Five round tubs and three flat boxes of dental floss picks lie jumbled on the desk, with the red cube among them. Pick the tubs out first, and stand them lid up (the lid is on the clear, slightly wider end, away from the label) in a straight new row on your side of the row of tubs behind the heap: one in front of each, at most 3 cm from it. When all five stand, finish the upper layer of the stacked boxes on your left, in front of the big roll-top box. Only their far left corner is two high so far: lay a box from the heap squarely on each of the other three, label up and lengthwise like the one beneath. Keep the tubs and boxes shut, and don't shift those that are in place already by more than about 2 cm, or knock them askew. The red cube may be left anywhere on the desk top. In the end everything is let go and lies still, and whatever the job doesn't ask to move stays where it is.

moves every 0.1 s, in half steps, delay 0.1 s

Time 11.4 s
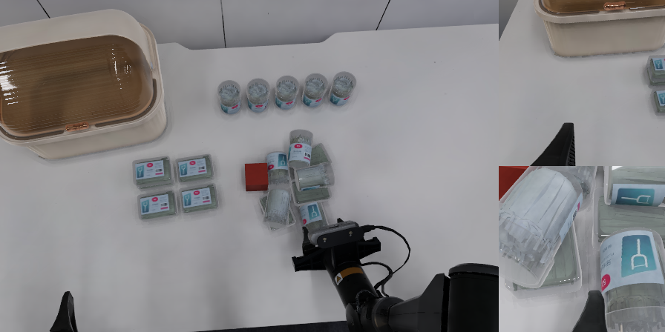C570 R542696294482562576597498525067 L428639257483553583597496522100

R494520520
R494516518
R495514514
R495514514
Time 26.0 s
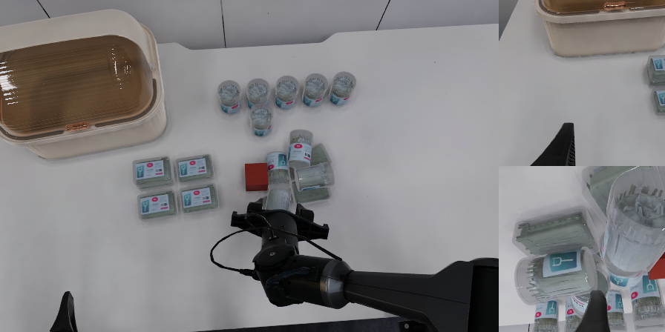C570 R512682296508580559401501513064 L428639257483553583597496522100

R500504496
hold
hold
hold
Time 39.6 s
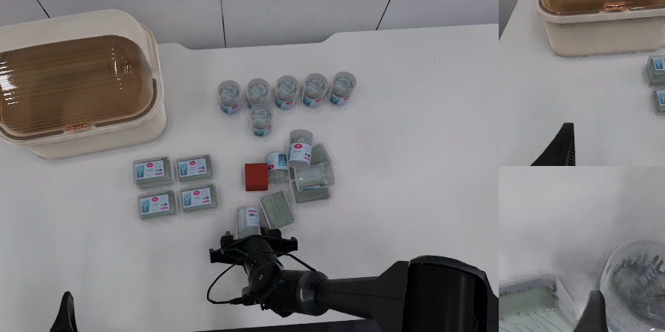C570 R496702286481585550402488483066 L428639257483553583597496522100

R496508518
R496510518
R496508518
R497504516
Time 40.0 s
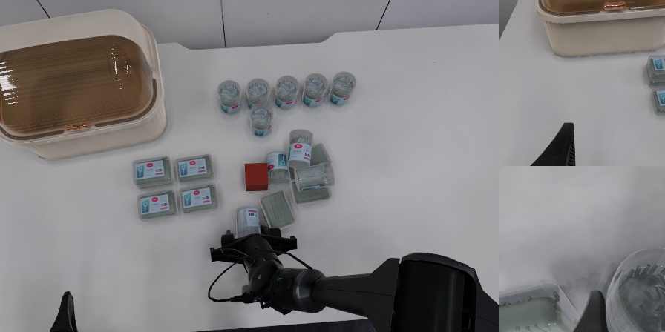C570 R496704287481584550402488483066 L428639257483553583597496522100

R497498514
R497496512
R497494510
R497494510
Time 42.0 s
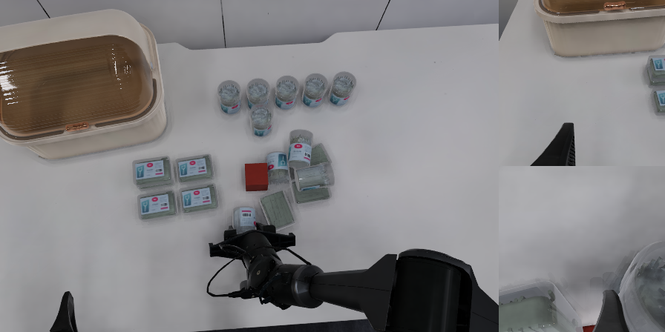C570 R495704289481584551402487484050 L428639257483553583597496522100

R502502500500500500495
R502476502500500500495
R502450502500500502505
R509428517495510514500
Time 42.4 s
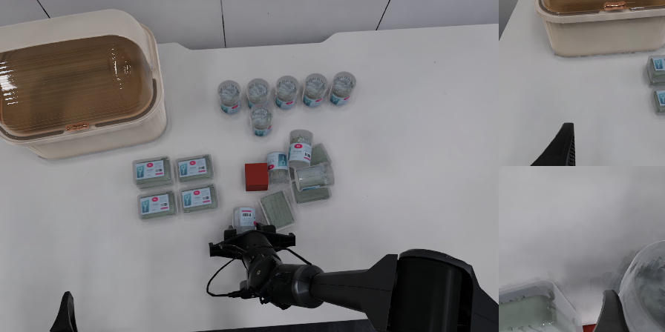C570 R495703289480584551402486484050 L428639257483553583597496522100

R517418532492520523500
R526432542487526531500
R529452541485526535500
R529466537483526537500
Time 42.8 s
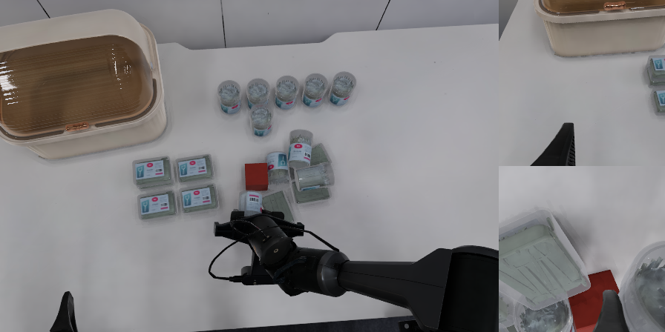C570 R499690296476583550404472499050 L428639257483553583597496522100

R527472535483528539500
R527470535483526539500
R527470535485526539500
R529468533485526539500
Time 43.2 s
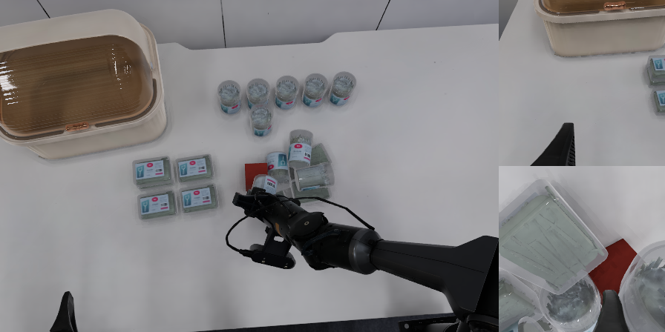C570 R505686303468582547412457517050 L428639257483553583597496522100

R529466533485526539500
R529464533483526539500
R529464533483526539500
R529464533483526539500
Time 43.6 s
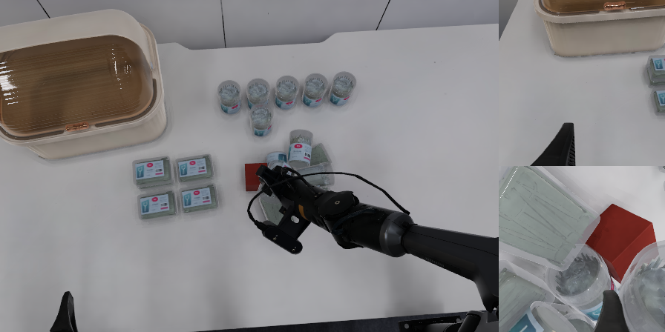C570 R511681310460579546427442535050 L428639257483553583597496522100

R531466533483526539500
R531468533483526539500
R529472531483526539500
R529474531481528538500
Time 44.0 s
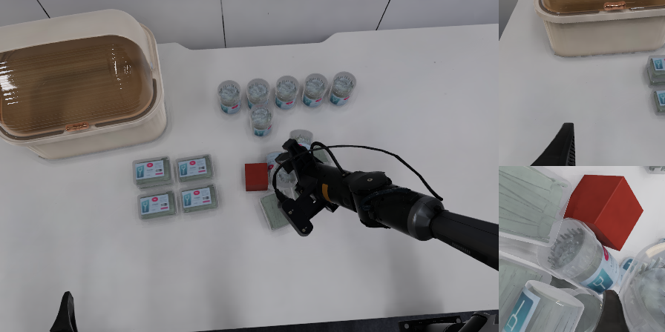C570 R519676318452575545449434555050 L428639257483553583597496522100

R531476531481528538500
R533480531479528538500
R536484529477526536500
R542488530477526534500
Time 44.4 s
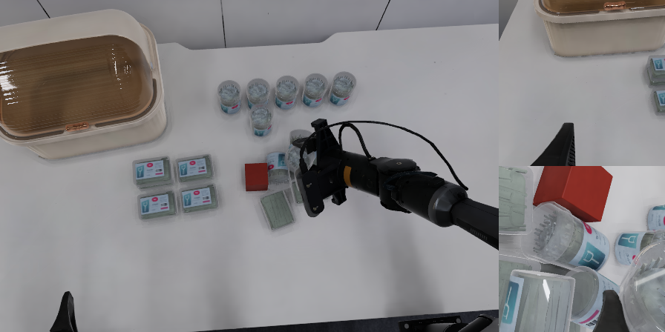C570 R526673325447571546470433568050 L428639257483553583597496522100

R544494530475524534500
R548500530475524534500
R547502532473524534500
R543502534473524534500
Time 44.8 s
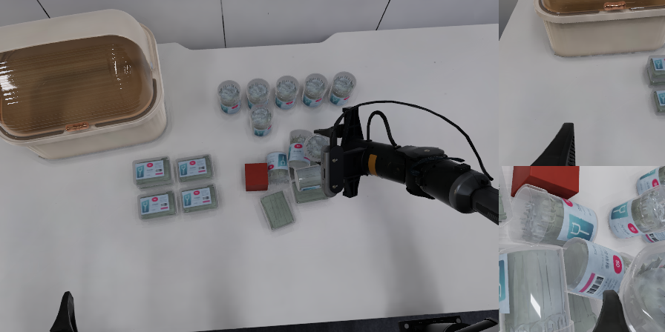C570 R537674331442568545497443582050 L428639257483553583597496522100

R539502538475524534500
R531504541475522534500
R522504546475522536500
R509504553473524536500
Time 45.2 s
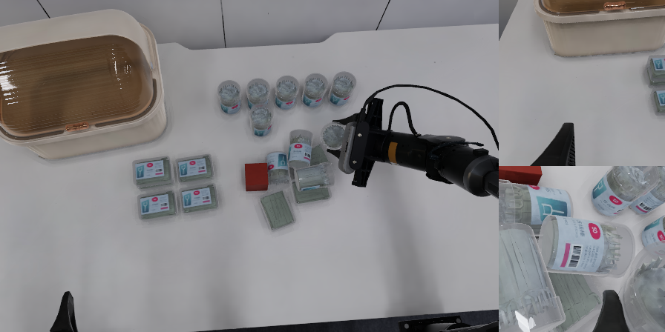C570 R545677338438565545519458588050 L428639257483553583597496522100

R499504558473524536500
R488510563473524534500
R480514567473522534500
R472524566473522534500
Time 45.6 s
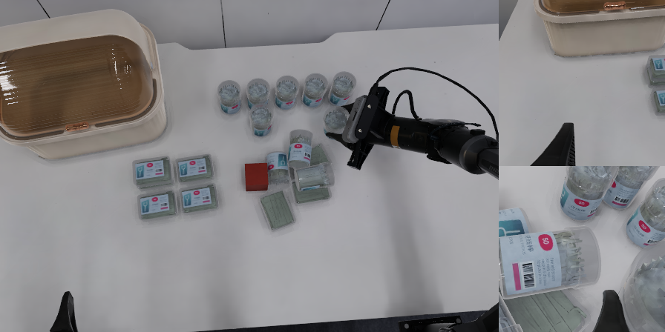C570 R546681349434561544539477589050 L428639257483553583597496522100

R468530563475520532500
R474522546484514525500
R479522532490510519500
R480522520497504514500
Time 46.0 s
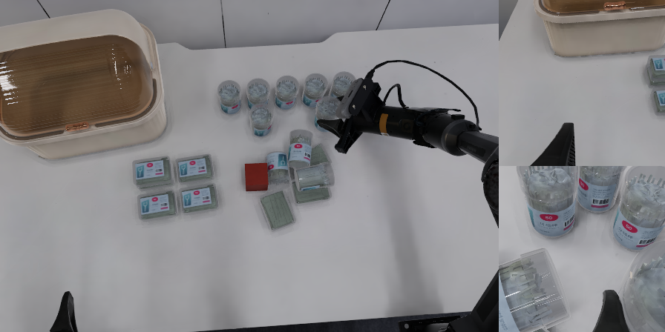C570 R545689357432559544551494586050 L428639257483553583597496522100

R483522515499502512500
R483518513501500508500
R483512511501500508500
R483506511503500508500
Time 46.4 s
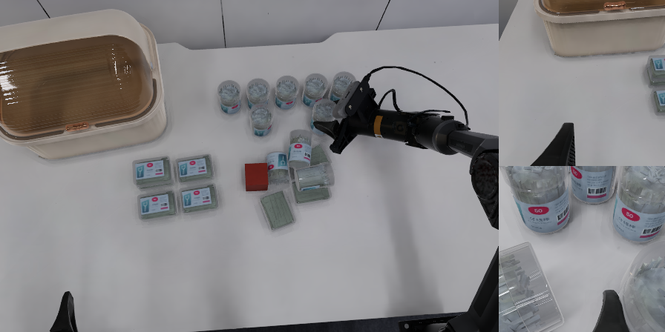C570 R545696358432558544553498585050 L428639257483553583597496522100

R483502511503498506500
R485504509503498506500
R485510507
R486514505
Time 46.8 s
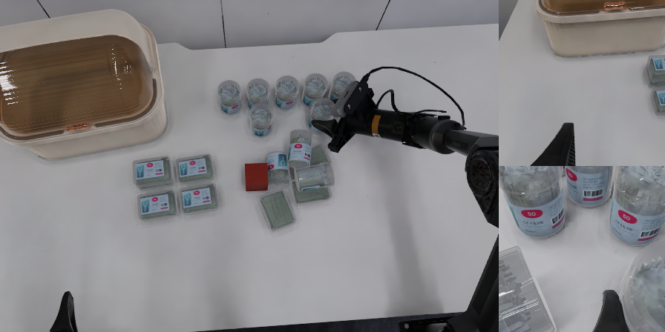C570 R544696360430556545553499585050 L428639257483553583597496522100

R488514503
R490512499
R492512497
R492514497
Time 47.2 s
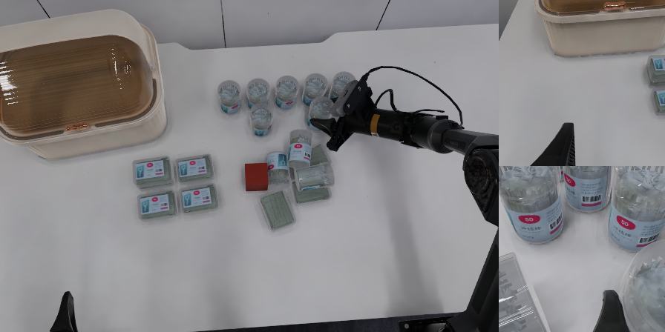C570 R543696360430555545553498585050 L428639257483553583597496522100

R492514497
R492512495
R494512495
R494512495
R494512495
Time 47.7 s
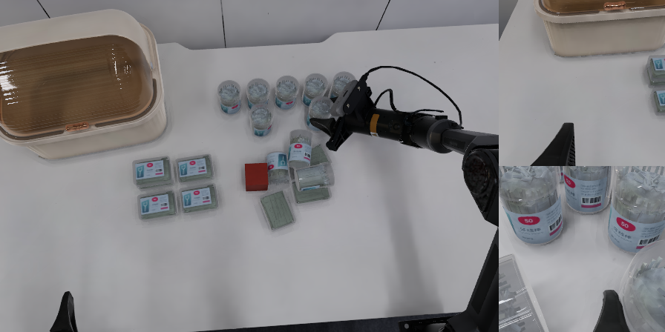C570 R543696361429554546553498585050 L428639257483553583597496522100

R494512495
R497510494
R499510494
R499510494
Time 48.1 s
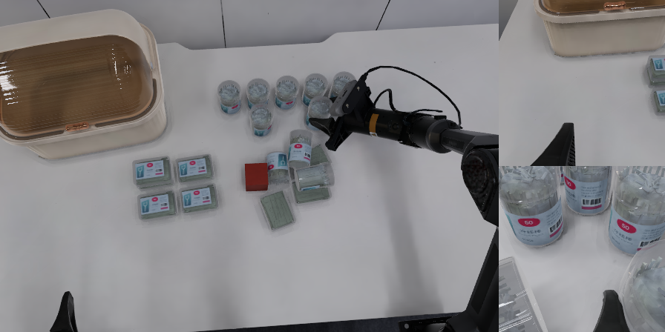C570 R543696361429554546553498585050 L428639257483553583597496522100

R498508496
R497496490496502500500
R497484484
R497492486
R499498490
R502500496
R502498496
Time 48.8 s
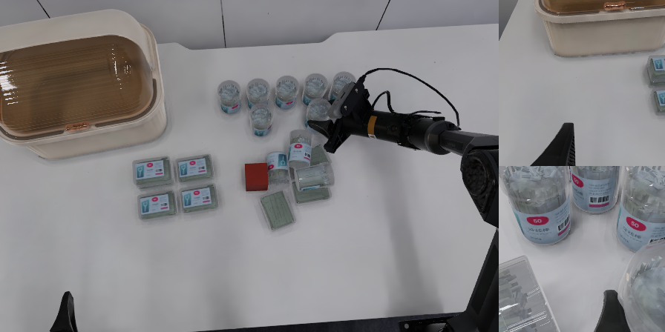C570 R542696359429555545553499585050 L428639257483553583597496522100

R502498496
R502498496
R502498496
R502498496
R502498496
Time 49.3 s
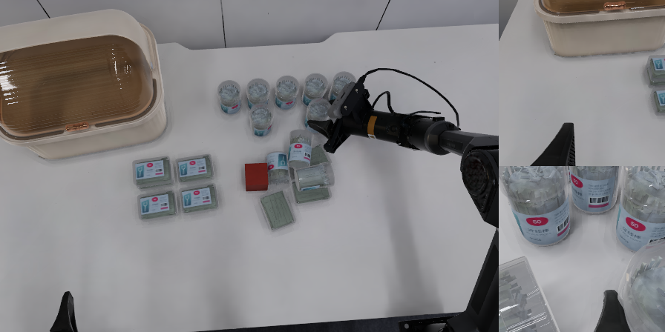C570 R542696359429554545553499585050 L428639257483553583597496522100

R502498496
R502498496
hold
hold
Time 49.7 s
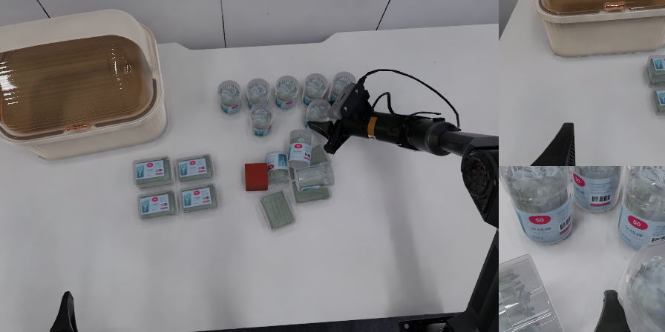C570 R542696359429555545553499585049 L428639257483553583597496522100

hold
hold
R502498502502502500516 L500500500500500500477
R502498502502502500516 L500500500500500500477
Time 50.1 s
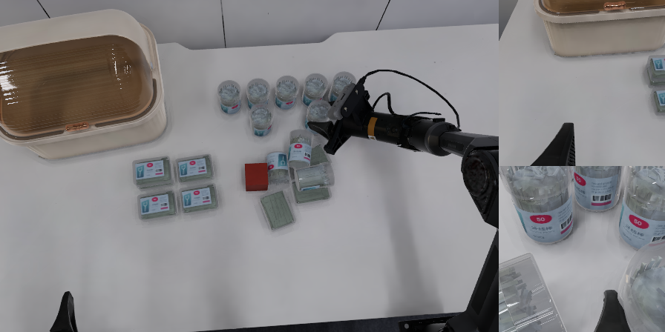C570 R542697358430556545554500584056 L428639257483553583597496522087

R499494506504500502509 L500500500500500500489
R495486512506500505500
R495486510506500505500
R495486510
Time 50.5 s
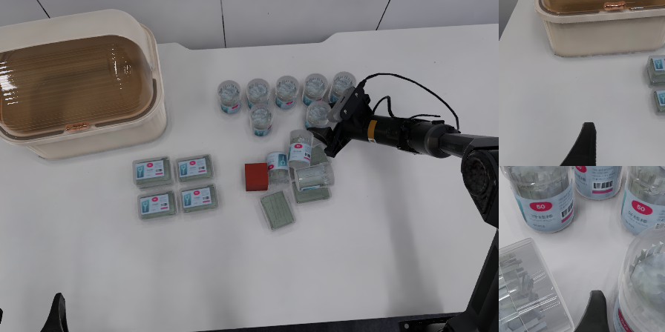C570 R543698358431557545554500584065 L428639257483553583597496522077

R502470504 L509502529490506495500
R508456497 L519504556483514490500
R513450493 L524502570481518488500
R511438487502500500500 L535498575483516488500
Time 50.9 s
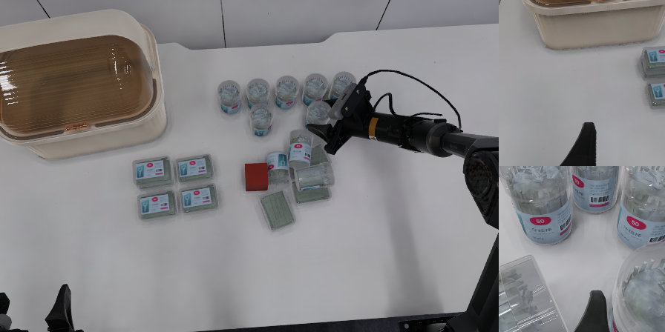C570 R542694358430554546554499584065 L430641262488560579598495518077

R512432483504502500500 L539498576483512490500
R512424481506504499500 L545498578483514490500
R511444485504504498500 L537496559489510493500
R507444489506508499500 L541498556491508493500
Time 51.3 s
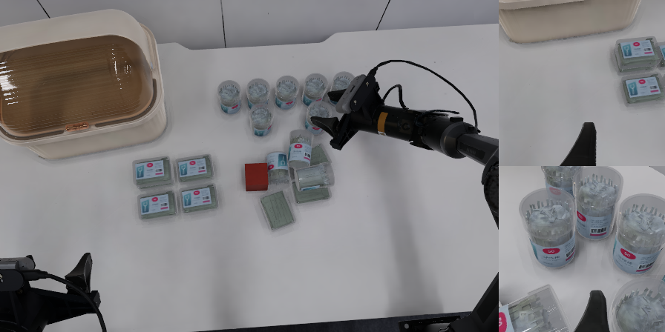C570 R543682357429552548555496584065 L436642273499570572599491510077

R503440488508512497500 L545502558488506495500
R501428490512514497500 L554504567486506495500
R497442494510512497500 L542500552490506495500
R508442497512516497500 L546502550492504495500
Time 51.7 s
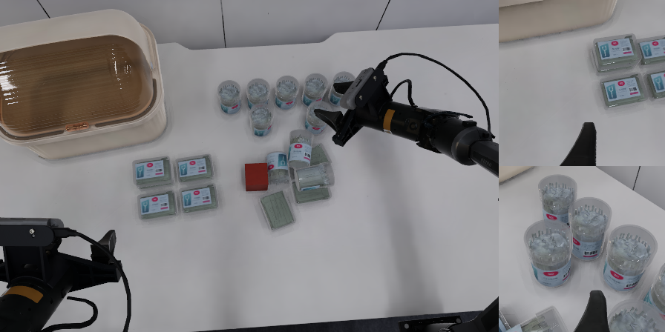C570 R543670355432548556559491580065 L445644282504576565599489506077

R520440500512520497500 L556506553490506497500
R526432502514524495500 L569508558488506495500
R522448504510518497500 L550504547492504497500
R532454505510520495500 L552506545494504497500
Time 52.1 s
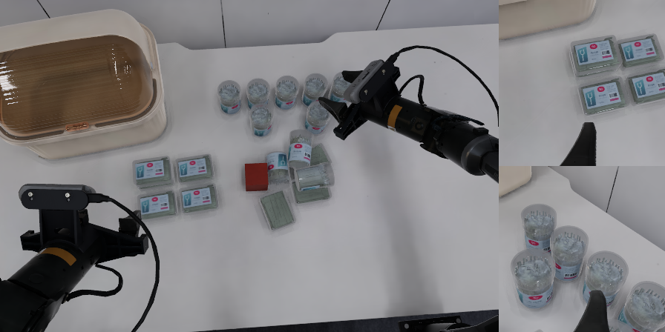C570 R545659356439544566567484572065 L454646290508580559599488503077

R542456506508524495500 L558510547492504497500
R552450507510528495500 L569512554490506497500
R542462506508522497500 L552508543494504497500
R542462498506522497500 L555510541494504499500
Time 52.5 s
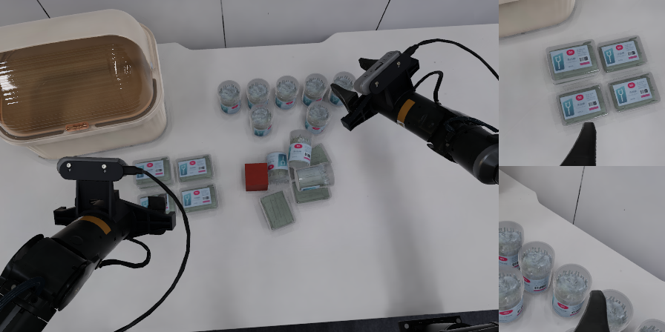C570 R551652357447541575574479564065 L462649296509584554599488501077

R549460492504524496500 L563512542494502497500
R557454491504530496500 L574514549492504497500
R545464492504522496500 L555510537
R546470482500524498500 L557512537496502500500
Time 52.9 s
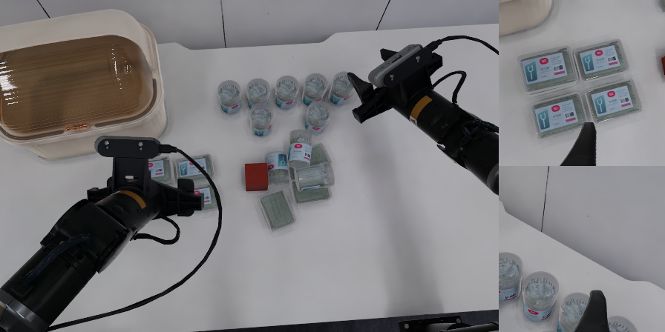C570 R558644356458538582581475553065 L471652303510586550599488500077

R549470472498526500500 L565516538494502499500
R555464465498530500500 L574520545492502499500
R543474472498522500500 L555516533
R539484465494522501500 L553518531494502499500
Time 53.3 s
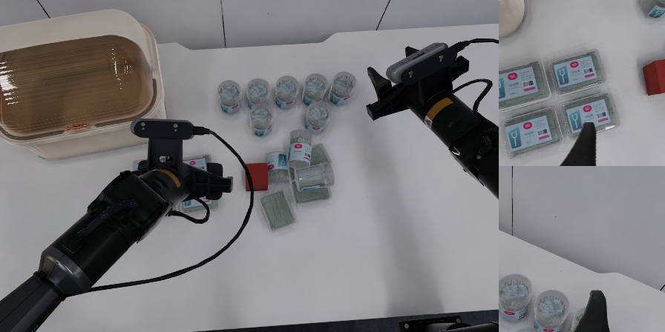C570 R567637352472537588589475539065 L483655310512588546599487499077

R542494456490522503500 L559522531494502499500
R547496446488526505500 L571526536492502499500
R536498457490520503500 L554522525492502499500
R526510452486518505500 L556522523492500499500
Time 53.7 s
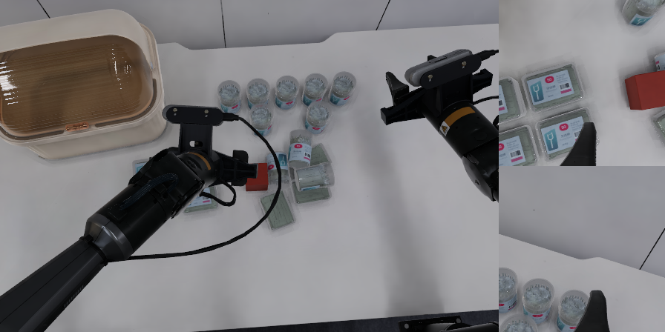C570 R573635345480540589593479530065 L492659316513589544599487497077

R523520444481518506500 L562526526492500501500
R524528434479520508500 L574530531492502501500
R519522447483516507500 L554524521494502499500
R513526447481512506500 L554524521494500499500
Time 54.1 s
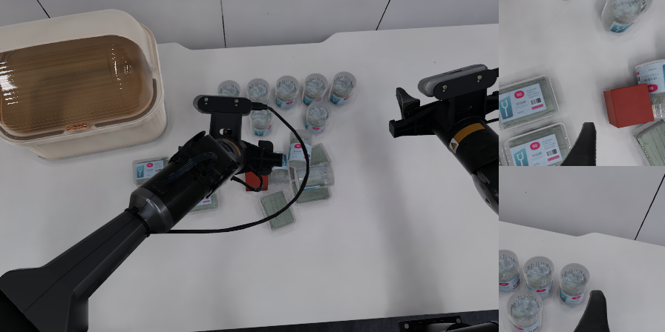C570 R576637338485547587596486524065 L501663320513590541599488497077

R507530438477508506500 L560526525494500499500
R504536428473508510500 L574530531492502499500
R503532442479506508500 L555524519494502499500
R501530438479504508500 L555526517494502499500
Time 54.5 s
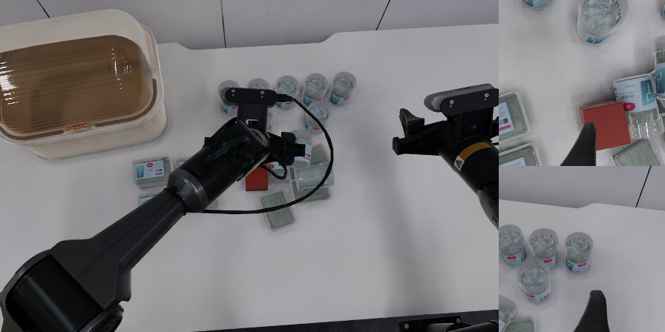C570 R577641328487557581598495519065 L512668326514591539599487496077

R500530430477502510500 L561530519
R499532422475502512500 L568534524494502497500
R500530436477500508500 L555530515494502499500
R502522460486500505500 L541530510
